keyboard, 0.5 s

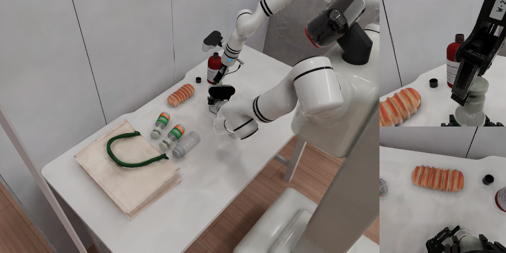R 114 858 1048, -24 96 15, 52 0 85, 37. L 118 928 1041, -4 42 91, 100 1 4, 45. Camera 974, 0 73 68, 100 0 0

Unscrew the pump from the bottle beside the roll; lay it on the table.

R> q21 x7 L> d3 x6
